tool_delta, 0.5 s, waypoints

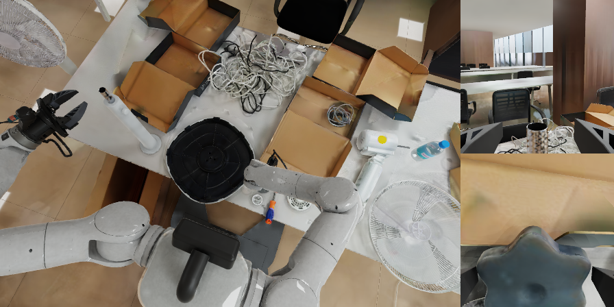R 203 1073 244, 43 88 20, 82 -29 -49, 81. L -450 615 373, 75 -7 66, 66 0 -75, 59. Camera 1120, 0 95 31, 100 0 0

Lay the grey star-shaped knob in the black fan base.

R499499513500500499501 L500500500500500500501
